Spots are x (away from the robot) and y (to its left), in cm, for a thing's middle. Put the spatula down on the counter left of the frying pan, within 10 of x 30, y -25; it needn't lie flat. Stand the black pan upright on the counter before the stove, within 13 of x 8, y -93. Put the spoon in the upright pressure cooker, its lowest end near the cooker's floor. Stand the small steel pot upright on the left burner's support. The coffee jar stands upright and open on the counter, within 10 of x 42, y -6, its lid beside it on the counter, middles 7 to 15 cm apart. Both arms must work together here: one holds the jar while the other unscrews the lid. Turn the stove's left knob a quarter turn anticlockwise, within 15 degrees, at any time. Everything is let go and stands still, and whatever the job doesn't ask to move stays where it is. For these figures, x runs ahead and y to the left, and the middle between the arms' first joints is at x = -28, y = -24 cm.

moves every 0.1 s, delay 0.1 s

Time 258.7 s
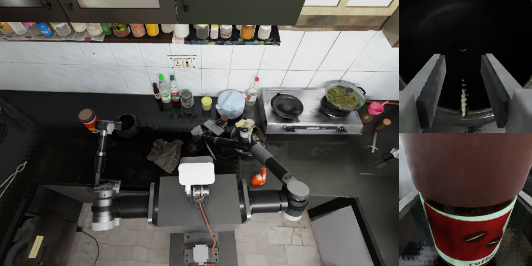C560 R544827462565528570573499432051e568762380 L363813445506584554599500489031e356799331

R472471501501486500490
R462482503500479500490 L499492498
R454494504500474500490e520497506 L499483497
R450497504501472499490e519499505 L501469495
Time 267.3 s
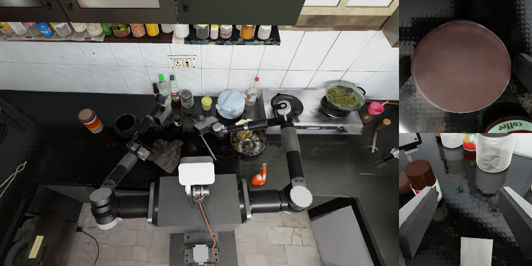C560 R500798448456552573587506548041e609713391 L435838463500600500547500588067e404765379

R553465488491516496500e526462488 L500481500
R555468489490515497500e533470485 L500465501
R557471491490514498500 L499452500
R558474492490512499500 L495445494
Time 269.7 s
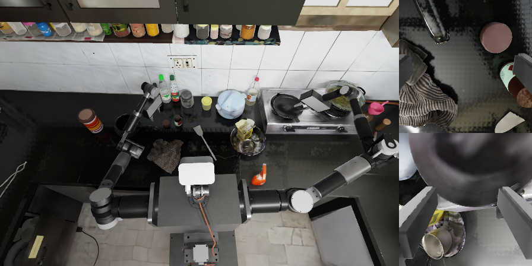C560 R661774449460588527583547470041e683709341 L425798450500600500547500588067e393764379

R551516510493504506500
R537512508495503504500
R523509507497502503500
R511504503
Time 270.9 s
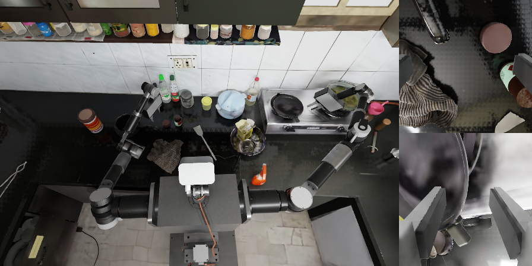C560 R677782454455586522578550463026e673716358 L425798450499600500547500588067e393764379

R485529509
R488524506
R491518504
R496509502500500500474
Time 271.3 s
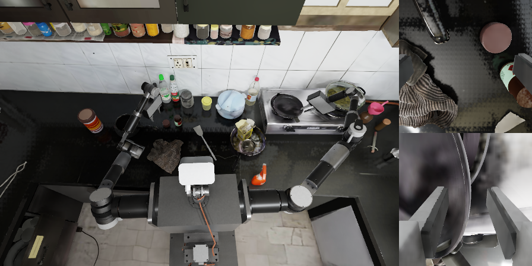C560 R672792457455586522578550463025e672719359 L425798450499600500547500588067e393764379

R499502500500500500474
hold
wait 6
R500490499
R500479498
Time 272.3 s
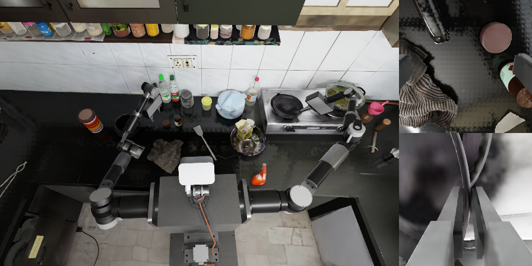C560 R671792456455587521578550462005e673719358 L425798450499600500547500588067e393764379

R501470492
R502465485
R506478470
R509492458
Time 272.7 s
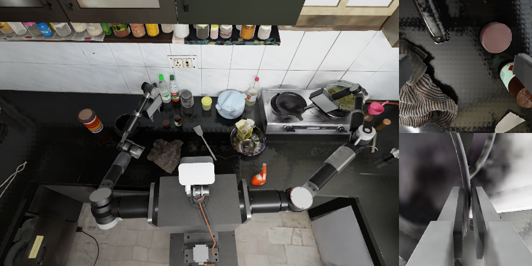C560 R672780450455587522578550463005e679714348 L425798450499600500547500588067e393764379

R511499445
R513500438501500501496
R513501435
R512501436
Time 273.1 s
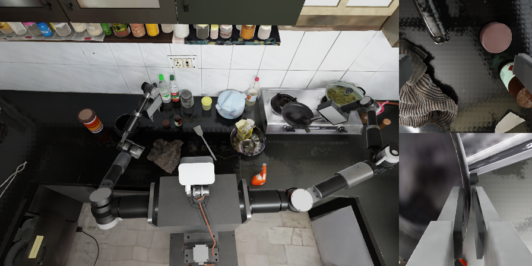C560 R678781424455587521578550463005e690714322 L425798450499600500547500588067e393764379

R512501436501500502496
R512503436
R512517441
R510530448
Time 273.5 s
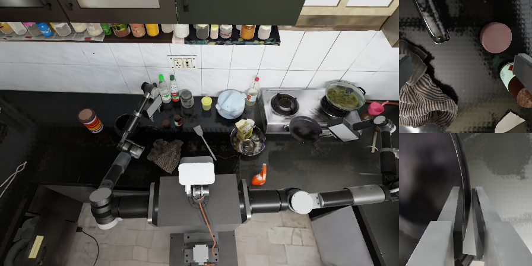C560 R683785397453586521578551463005e695719298 L425798450499600500547500588067e393764379

R506547465
R503559482
R501564489
R499566492
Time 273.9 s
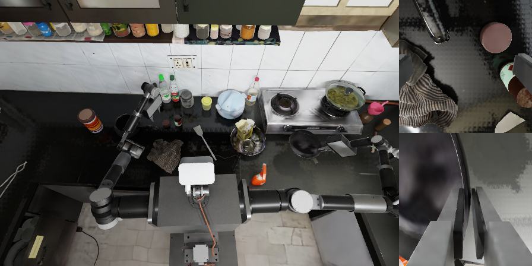C560 R686808387453585523577552464005e695721290 L425798450500600500547500588067e393764379

R499560494
R499555493
R499541494
R499528495
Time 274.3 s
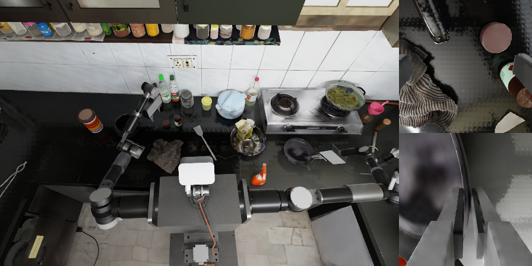C560 R686830386453585522577552463005e695718299 L425798450499600500547500588067e393764379

R499519498
R499515498
R500508499
R500502500
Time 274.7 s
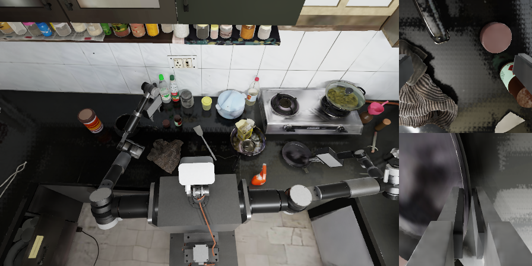C560 R686837385453586522577552463005e695717304 L425798450500600500547500588067e393764379

hold
hold
hold
R499500500501499500514
R499500500500499500514
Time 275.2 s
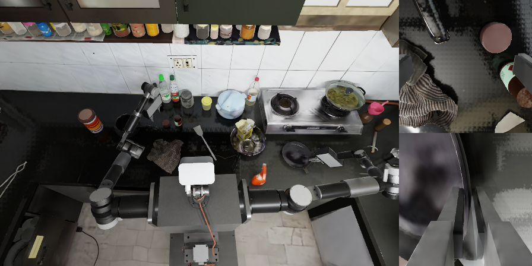C560 R686836386453585522577552464014e695717304 L425798450500600500547500588067e393764379

hold
hold
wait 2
R505491497
R509482495
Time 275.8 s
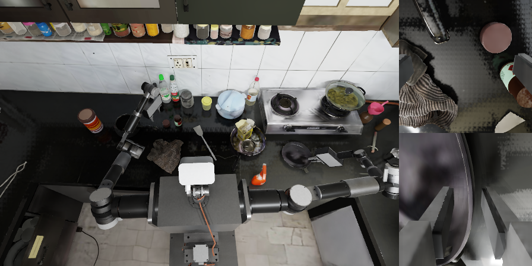C560 R686835385452585521578552464018e695718302 L425798450500600500547500588067e393764379

R499475499501502498516
R487470502500502496517
R470471508500502494500
R456475513500503492500
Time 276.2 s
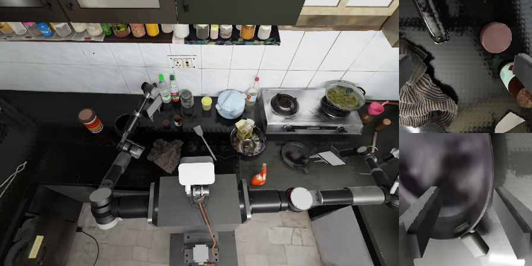C560 R680824385459589521579546460034e695719292 L425798450499600500547500588067e393764379

R446474514500502491500
R443473514500503489500
R442473514499503489500
R441473514499502490500
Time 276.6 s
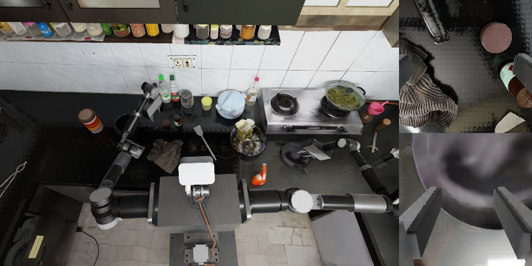C560 R657814389475594521583532455035e695720291 L425798450500600500547500588067e393764379

R440476514499502490500
R438479513499501489500
R436484512499501490500
R436489511498502490500
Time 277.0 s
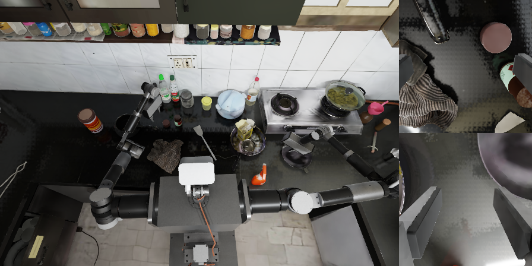C560 R630805394491597521584519449035e692713313 L425798450500600500547500588067e393764379

R435495509498501490500
R434499508499500491500e457462592
R438502507499500492500e448466586
R443503506499500492500
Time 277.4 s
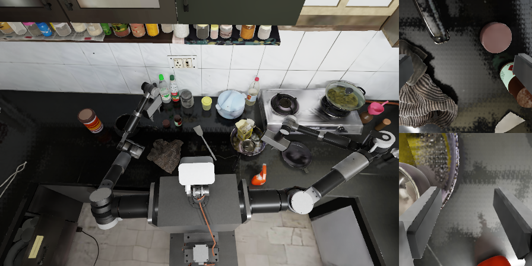C560 R602803396505598519584507446035e677701347 L425798450500600500547500588067e393764379

R457503504499500494500
R470503503499499497500
R485502501
R496501500e493495505
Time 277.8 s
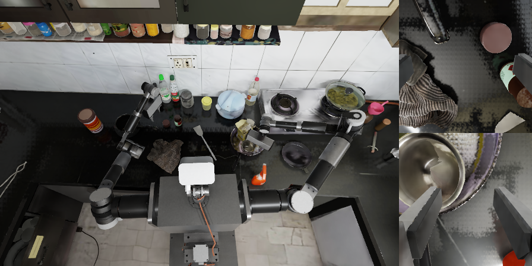C560 R589804397510598518584502446035e662696364 L425798450500600500547500588067e393764379

Re497495501
hold
hold
hold
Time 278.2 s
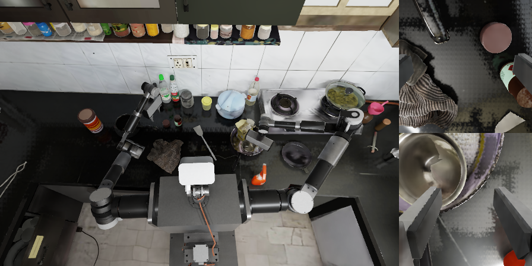C560 R589805397511598518584501446035e660696365 L425798450500600500547500588067e393764379

R501507502500500499491
R502515504500500499491
R503527506
R504535508
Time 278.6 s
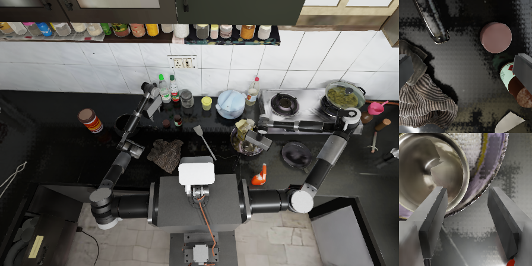C560 R590811399511598518584501446027e659698367 L425798450500600500547500588067e393764379

R504533506
R503528505499501499500e491509510
R503521503e492505508
R503516502
